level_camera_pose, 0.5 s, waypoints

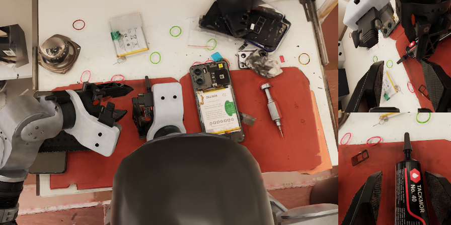R -38 703 203, -31 63 71, 95 27 18, 47. L -73 630 185, 70 62 34, -30 70 -65, 41. Camera 731, 0 97 26, 100 0 0
R491676301469563571595527518047 L482657296570562534470570435041

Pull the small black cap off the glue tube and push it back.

R491676301468563571594527518046 L482657296570562535470570435040
